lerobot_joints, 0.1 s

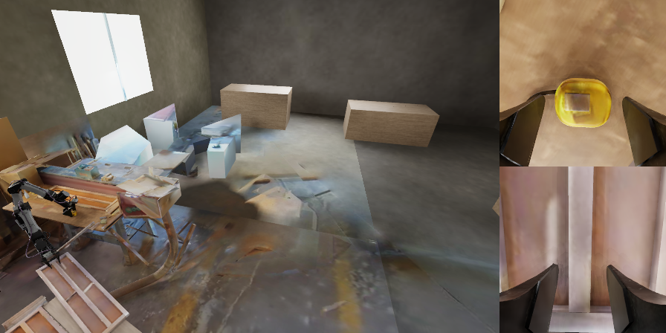R joints -97 80 26 3 -5 -6, -26 -523 4, 1 -64 -77, -100 -2 0, 52. L joints -39 102 58 -11 1 1, 314 -24 26, 44 -37 -82, -64 -77 1, 86. Camera -186 -2428 1556, 71 50 -50, 58 -82 0
{"right_j1.pos": -97.3, "right_j2.pos": 80.0, "right_j3.pos": 26.1, "right_j4.pos": 3.2, "right_j5.pos": -5.0, "right_j6.pos": -6.4, "right_grip.pos": 60, "left_j1.pos": -38.6, "left_j2.pos": 102.3, "left_j3.pos": 58.2, "left_j4.pos": -11.0, "left_j5.pos": 1.0, "left_j6.pos": 0.7, "left_grip.pos": 99}

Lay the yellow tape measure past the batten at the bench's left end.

{"right_j1.pos": -97.1, "right_j2.pos": 80.3, "right_j3.pos": 24.4, "right_j4.pos": 3.6, "right_j5.pos": -4.9, "right_j6.pos": -6.2, "right_grip.pos": 59, "left_j1.pos": -38.6, "left_j2.pos": 102.4, "left_j3.pos": 56.6, "left_j4.pos": -9.1, "left_j5.pos": 0.9, "left_j6.pos": 0.7, "left_grip.pos": 100}
